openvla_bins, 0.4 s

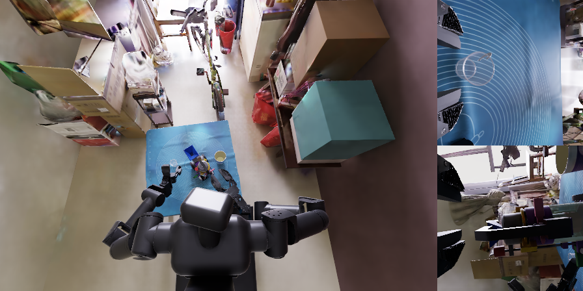R -12 159 1041, -60 -72 34, -80 53 -28, 39. L -326 157 1323, -4 -42 91, 100 -6 2, 55. Camera 1341, -1 -35 -94

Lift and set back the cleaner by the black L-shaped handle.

108 129 135 143 133 130 124 128 128 128 128 128 128 173
